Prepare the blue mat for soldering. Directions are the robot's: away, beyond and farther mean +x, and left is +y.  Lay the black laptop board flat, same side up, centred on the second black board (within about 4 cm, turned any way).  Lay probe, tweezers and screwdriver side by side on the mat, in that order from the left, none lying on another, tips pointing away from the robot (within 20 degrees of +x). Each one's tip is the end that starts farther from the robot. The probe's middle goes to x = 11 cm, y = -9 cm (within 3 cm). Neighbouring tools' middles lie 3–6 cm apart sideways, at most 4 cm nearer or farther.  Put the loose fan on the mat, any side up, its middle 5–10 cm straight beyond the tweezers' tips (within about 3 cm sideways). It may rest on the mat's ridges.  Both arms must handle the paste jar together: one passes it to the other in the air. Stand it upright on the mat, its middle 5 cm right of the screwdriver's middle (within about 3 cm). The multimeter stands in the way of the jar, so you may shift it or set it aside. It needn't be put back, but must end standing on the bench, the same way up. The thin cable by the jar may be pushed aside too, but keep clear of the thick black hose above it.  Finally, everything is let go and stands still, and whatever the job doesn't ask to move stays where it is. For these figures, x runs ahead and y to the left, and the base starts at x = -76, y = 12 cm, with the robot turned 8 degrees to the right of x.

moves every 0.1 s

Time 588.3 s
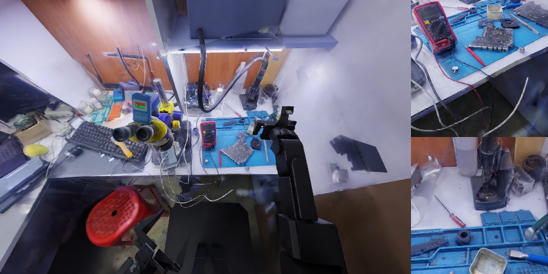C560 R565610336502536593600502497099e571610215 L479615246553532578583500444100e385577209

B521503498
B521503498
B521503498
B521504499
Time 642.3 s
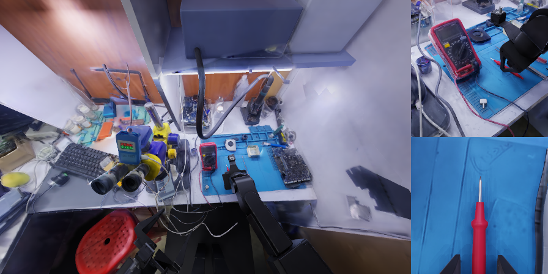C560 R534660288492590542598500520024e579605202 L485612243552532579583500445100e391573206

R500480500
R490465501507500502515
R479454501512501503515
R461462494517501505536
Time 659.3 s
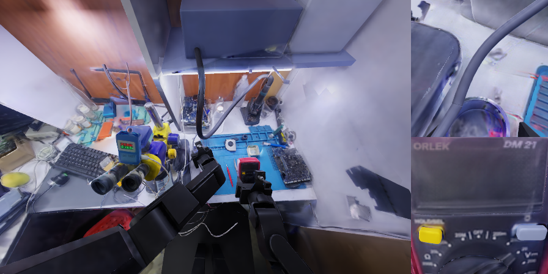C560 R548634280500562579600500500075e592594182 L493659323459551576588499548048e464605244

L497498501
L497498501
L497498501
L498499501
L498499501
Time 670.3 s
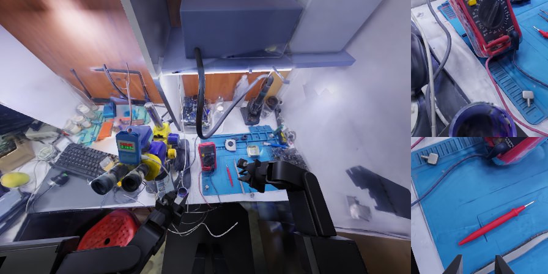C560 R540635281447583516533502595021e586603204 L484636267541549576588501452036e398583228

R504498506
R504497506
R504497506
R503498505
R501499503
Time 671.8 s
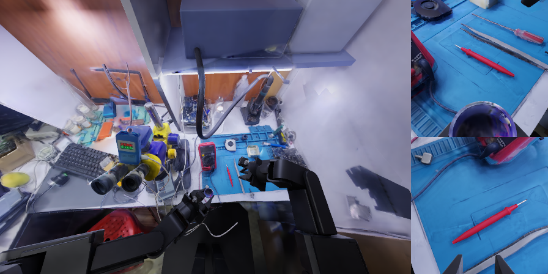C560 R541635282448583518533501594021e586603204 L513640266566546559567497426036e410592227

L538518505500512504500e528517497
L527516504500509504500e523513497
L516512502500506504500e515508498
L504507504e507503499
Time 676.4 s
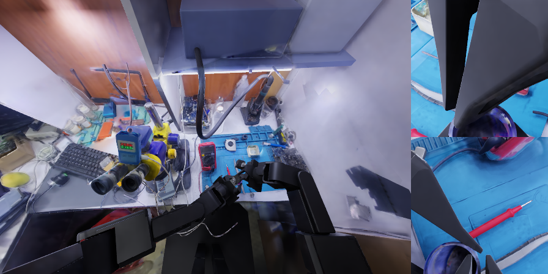C560 R540641283448583519533500594007e589602205 L541645279570550551558500419036e435603235

R501501498500500500491
R503501499
R502500499
R502500499
R502500499
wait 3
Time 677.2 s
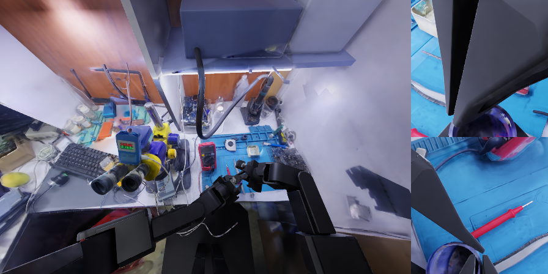C560 R540641282447583519533500594005e590602205 L541645279570550550558500419036e435603235

L500500499500500500514
hold
L499500499500500501496
R496497502 L499500499500500501490
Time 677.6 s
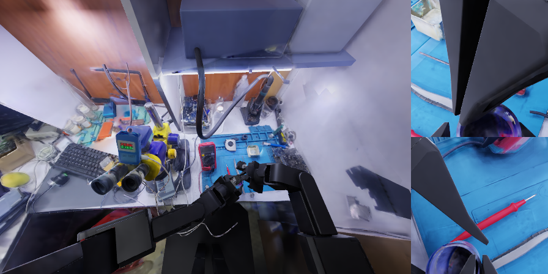C560 R541642282448584518533500594004e590602204 L542645279571550550557499418040e435603235

R496497502
R496497502e504499503 L497500502500499500505
R497498502e505498504 L496500502500499500512
R498499500 L497500500500500500510
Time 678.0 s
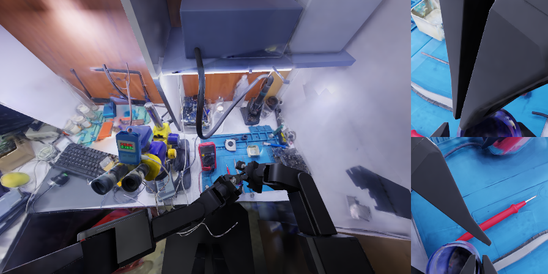C560 R540642282448584518533500594004e591602204 L541645279571550550558500419046e435603235

L491500493500501500505
L485499487
R507499505500505500496 L472497477500499500500
R516500509500510499496 L462496468500497499500
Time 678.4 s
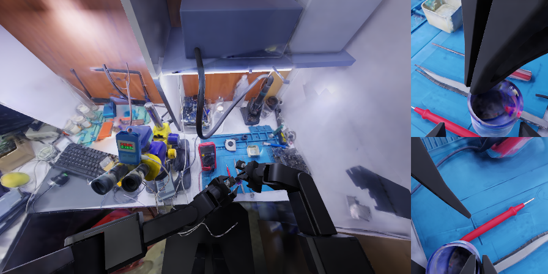C560 R541642283448583520536500593004e591602204 L533644276570549552559501420049e428601231

R526500515500518499496 L456488462501494497500
R531502517500523500496 L456479464503491495500
R532502518500525501496 L463474467503490493500
R530501520500527501496 L467476470503491494500
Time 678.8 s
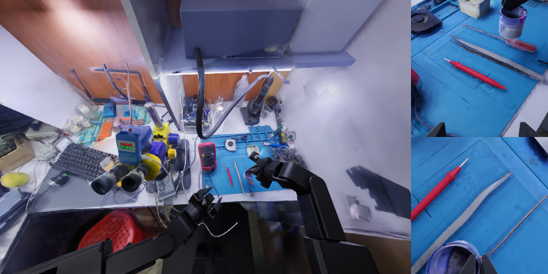C560 R556642291459584535564499577004e589601200 L515638265564542564570502428049e414595217

R529501521500527502496 L474480476502493495500
R528501519500526502496 L477484479501494497500
R527505517500524502496 L483487485501496497500
R522507516500521502496 L489490487500497497500
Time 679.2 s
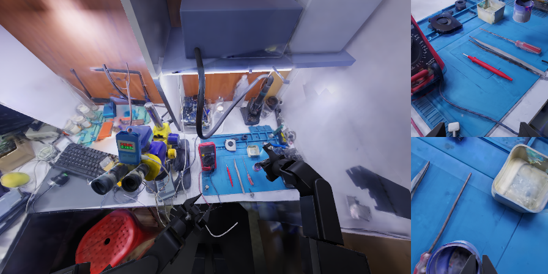C560 R569643298473584547586499551004e583603199 L506633259561538570575502434049e408590209

R514517511499515502496 L495495492
R506522510500510502496 L500497494
R500523504499505502496 L501498496
R496519501499502502496 L501498496
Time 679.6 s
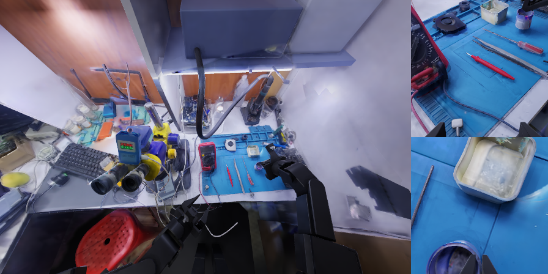C560 R573650300478584549591499541004e580604200 L505632259560537571576501435049e407589207

R496511502 L501498496
R495507502 L501498496
R495503503 L501499496
R494501503 L500500498
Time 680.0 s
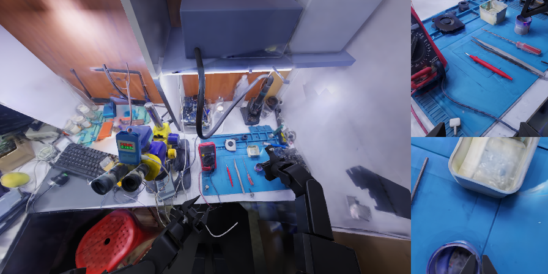C560 R573653300479585549591500541004e580604200 L505632258560537571576500435049e407589207

R494500503501501502516
R494500503501501502516
R495501502500501501513
R495501502
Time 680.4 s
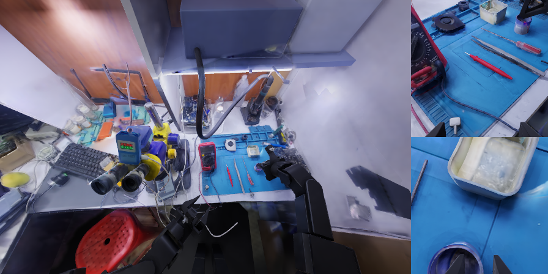C560 R573653300479584549592500540018e579604200 L505632258560537571576500435049e407589207

R495500502
R496500501
hold
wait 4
R499491500
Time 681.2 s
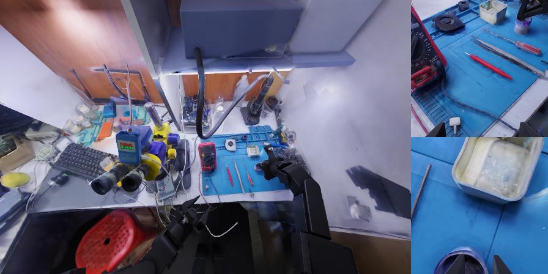C560 R572653300478585549592500540018e578604200 L505632258560537571576500435049e407589207

R500483500
R499467498
R501456495503500500500
R502454483504500500500
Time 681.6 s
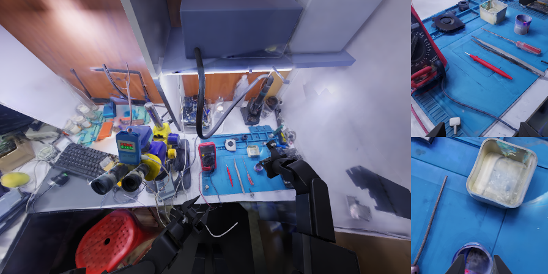C560 R570642299477584549591502541018e577604199 L505632258560537571576500435049e407589207

R502461469
R501473469
R501478479
R502486490
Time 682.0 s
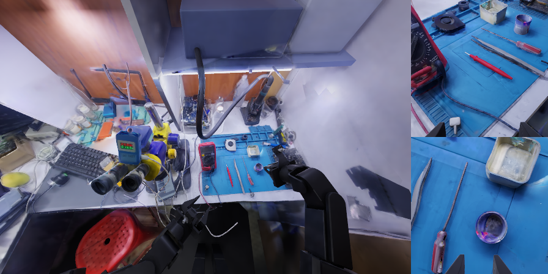C560 R570633290477584549591501541018e576602190 L505632258560537571576500435049e407589207

R503491496
R503497496
R503497496
R503497496
R503497496
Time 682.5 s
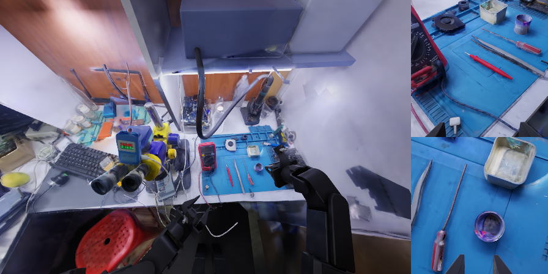C560 R570632290477584550591501541018e576602189 L505632258560537571576500435049e407589207

R502498497
R501499499
hold
hold
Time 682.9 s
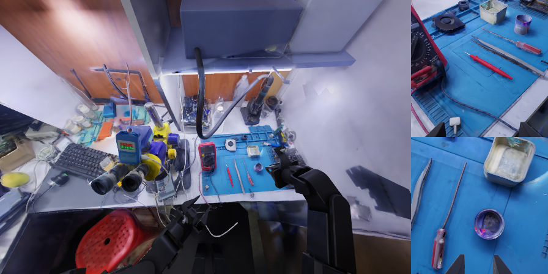C560 R570632289477584550591501540018e576602189 L505632258560537571576500435049e407589207

hold
hold
hold
hold
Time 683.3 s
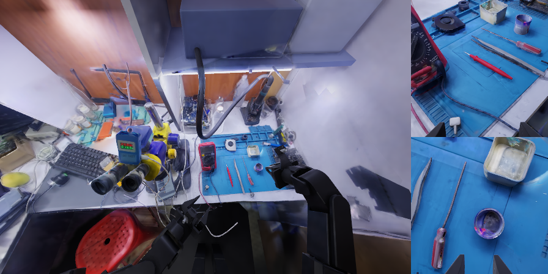C560 R570632289477584550591501540018e576601189 L505632258560537571576500435049e407589207

hold
hold
hold
hold
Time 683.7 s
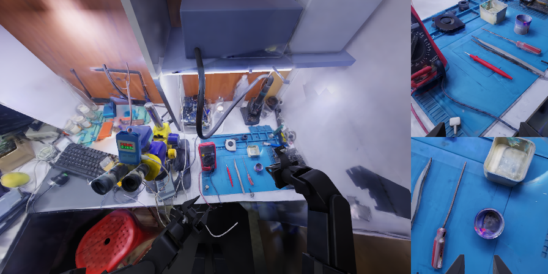C560 R570632289477584550591501540018e576601189 L505632258560537571576500435049e407589207

done
